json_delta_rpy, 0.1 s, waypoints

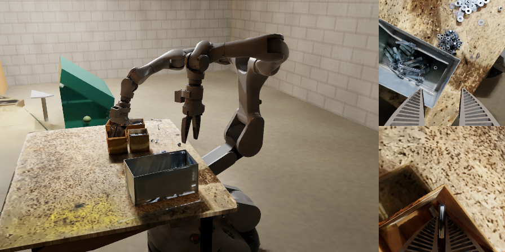R 737 -150 49, 35 14 -93, 73 -66 18, 10. L 464 332 226, 8 0 -100, -87 -49 -7, 69. Camera 963 1682 808, -32 -88 -34, -94 35 0

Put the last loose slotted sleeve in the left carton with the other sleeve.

{"right": {"position": {"x": -0.3, "y": 1.4, "z": -2.7}, "rotation": {"roll": 0.0, "pitch": 0.1, "yaw": 0.2}, "grip": 0.16}, "left": {"position": {"x": -0.2, "y": -0.6, "z": 0.2}, "rotation": {"roll": -0.1, "pitch": 0.2, "yaw": 0.0}, "grip": 0.58}}
